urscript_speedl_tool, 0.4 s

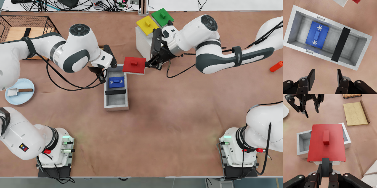R 40 753 438, -57 82 2, 12 6 99, 17. L -217 830 396, 1 100 -7, 43 -6 -90, 48. Camera 1044, 0 94 34, 100 0 0

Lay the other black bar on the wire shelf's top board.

speedl(in_tool([-0.105, -0.034, -0.066, -0.17, -0.01, 0.23]), a=5) # right
rq_move(255) # right
speedl(in_tool([0.046, 0.069, 0.053, 0.05, 0.03, 0.55]), a=5) # left
rq_move(116) # left
